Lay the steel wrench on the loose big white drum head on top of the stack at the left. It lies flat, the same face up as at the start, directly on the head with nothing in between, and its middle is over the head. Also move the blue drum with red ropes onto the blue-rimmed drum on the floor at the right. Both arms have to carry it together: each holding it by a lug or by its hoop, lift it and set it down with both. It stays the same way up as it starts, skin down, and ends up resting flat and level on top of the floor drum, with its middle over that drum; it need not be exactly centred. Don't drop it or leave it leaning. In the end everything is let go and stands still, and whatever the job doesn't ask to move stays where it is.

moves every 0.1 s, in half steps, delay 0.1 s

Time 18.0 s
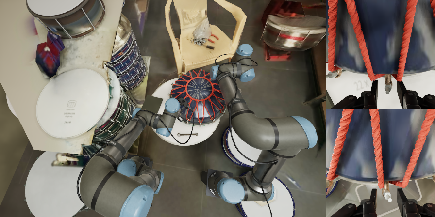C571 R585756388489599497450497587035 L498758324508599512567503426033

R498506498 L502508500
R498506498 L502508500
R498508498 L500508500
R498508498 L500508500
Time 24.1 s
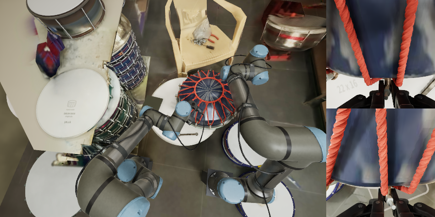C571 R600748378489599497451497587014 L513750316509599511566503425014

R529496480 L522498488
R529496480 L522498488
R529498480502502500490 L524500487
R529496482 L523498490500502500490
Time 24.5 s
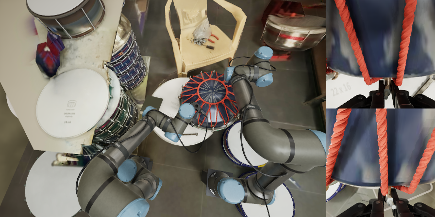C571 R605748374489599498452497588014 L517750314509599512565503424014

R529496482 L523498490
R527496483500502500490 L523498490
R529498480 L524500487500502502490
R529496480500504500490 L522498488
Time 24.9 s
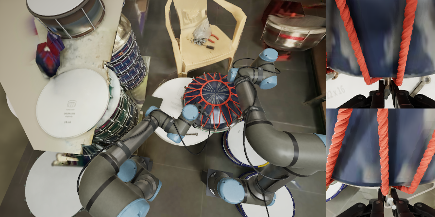C571 R610748371489599498453497588014 L521749311509599512564503424014

R529496480 L522498488500504500490
R527496481 L523498490
R529498480502502500490 L523500490
R527496481 L523498490500502502490
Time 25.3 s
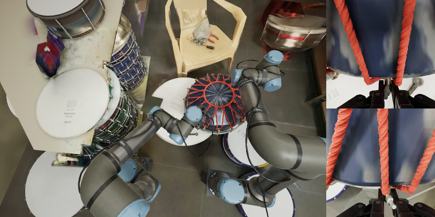C571 R614747368489599498454497589014 L525749310509599511563503423014

R527496481502504500490 L523498490
R527496481 L523498490
R527498481 L523500490502502500490
R527498483 L523498490
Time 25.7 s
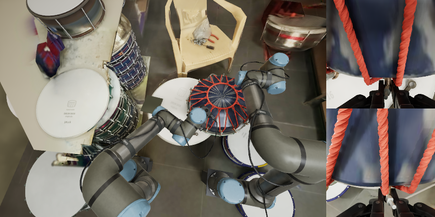C571 R619747365489599499456496590014 L529749307509599511562503422014

R527498481500502500490 L523498490502504500490
R527496481 L523498490
R529496479500504500490 L521498490
R529496480 L523498490500502500490
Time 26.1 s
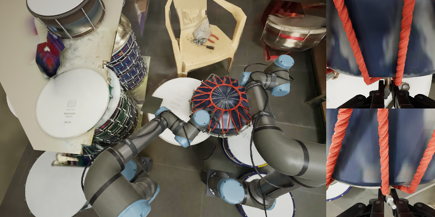C571 R624747362489599499457496590014 L533749305509599512561504421014

R529498479500504500490 L521498490
R527498481 L521500490500504500490
R527498481502504500490 L521500490
R527496481 L523498490
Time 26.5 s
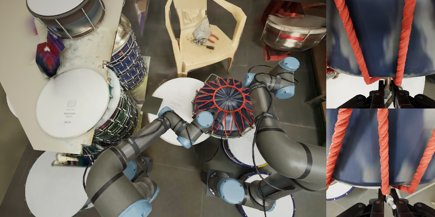C571 R628747358489599499458496591014 L536749304510599512560504420014

R527496481 L523498490500502500490
R527496481500502500490 L523498490
R527498481 L523498492500504502490
R527498481500504500490 L523498490
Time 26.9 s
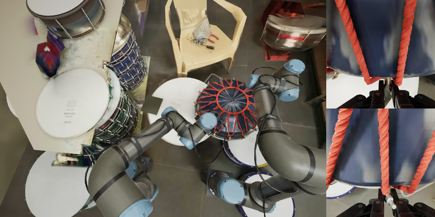C571 R634747354489599499460496592014 L541748301509599511558504419014

R527496481 L521498490
R525498481 L521498490502502500490
R527496479502502500490 L523498490
R527498479502504500490 L523500490502504500490
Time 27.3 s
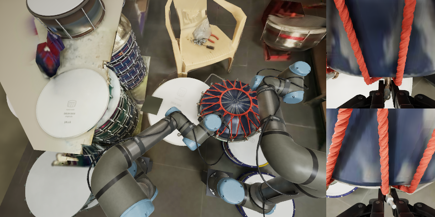C571 R638746351489599500461496592014 L544748299509599512557504418014

R529496480 L523498492
R525498481 L523498492
R527498481500502502490 L523498492500502500490
R525498479 L523498490
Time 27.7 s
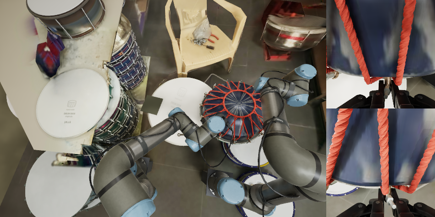C571 R644746347488599501463495593014 L549748297510599512556505417014

R527498481500504502490 L523498490500504500490
R525498481 L523498490
R527498481 L523498490
R525498479500502500490 L523498490500502502490
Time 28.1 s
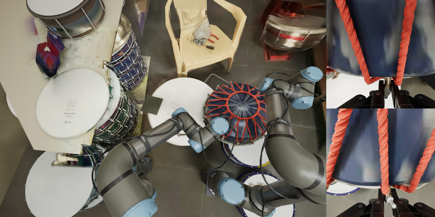C571 R648746344488599501464495593014 L552748296510599512555504416014

R527498479 L523498490
R527498479500504500490 L523498490502504502490
R527498481 L524498487
R527498481 L524498489
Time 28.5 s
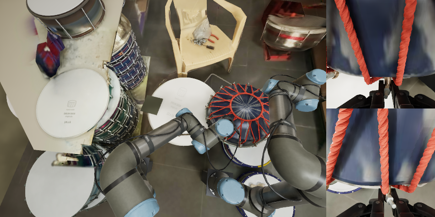C571 R652746340488599501466495594014 L556748294509599512553506415014

R527498481502502500490 L524498489500502500490
R525498481 L523498492
R525498481 L523498490
R525496481500502500490 L524498489500502500490
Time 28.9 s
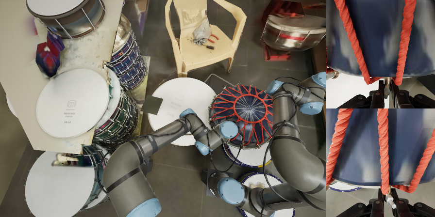C571 R657746337488599502467494594014 L560748292509599512552505415014

R527498481 L524498489
R527496481500504500490 L524496489500504500490
R525500481 L524498487
R525500481 L524498489
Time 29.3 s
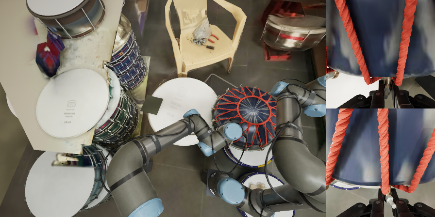C571 R662745333488599502469494595014 L564747289509599512551505414014

R525500483500502502490 L526498487
R525500483 L526496489502502500490
R527502483 L526496487
R527502481 L526498487
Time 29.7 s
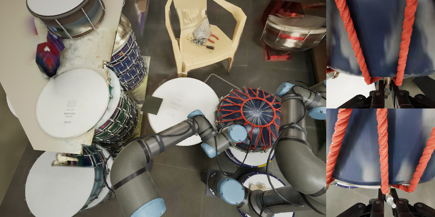C571 R667745330487599502470494595014 L569747287509599512550506413014

R527502481500502500490 L526498487500502500490
R525502481 L524498489
R525502483 L526498489
R526502485 L528498487
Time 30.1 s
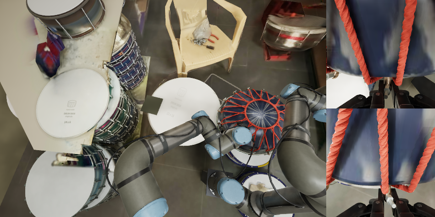C571 R672745326488599503471494595014 L574747284509599512549506413014

R527504483500502502490 L528498487502502502490
R527504481 L528498487
R527504481 L528498487
R525504483 L526500485
